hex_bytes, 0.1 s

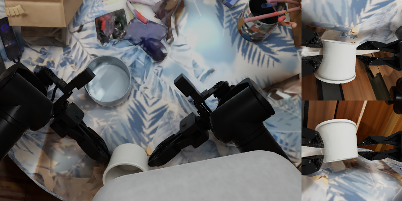R 4 827 25, -75 38 -54, 7 86 51, 15. L -117 823 35, 66 38 -65, -1 -86 -51, 15. Camera 894, 0 98 22, 100 0 0

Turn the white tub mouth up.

7F98407FD7F37F77F3D818037C680980C7F780ED86
